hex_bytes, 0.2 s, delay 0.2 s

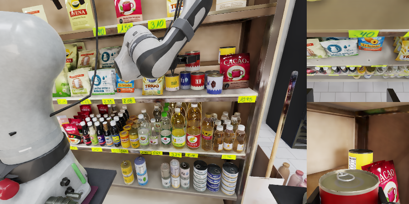R 170 73 663, 86 0 52, 51 -1 -86, 67. L -272 -146 579, 9 89 45, 98 -1 -19, 88. Camera 242, -4 38 92, 100 10 0

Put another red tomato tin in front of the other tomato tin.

6CA8357E98D68077EEB1D800800800800800800000
